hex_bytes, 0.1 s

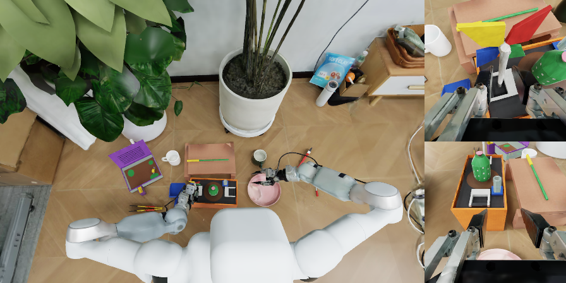R 200 1254 347, -84 53 4, 5 0 100, 46. L -117 1273 306, 22 71 67, 95 0 -31, 27. Camera 1506, -2 91 41, 100 2 0

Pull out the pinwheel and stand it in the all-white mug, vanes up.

80080080080080080089E8038067FF800800800FFF
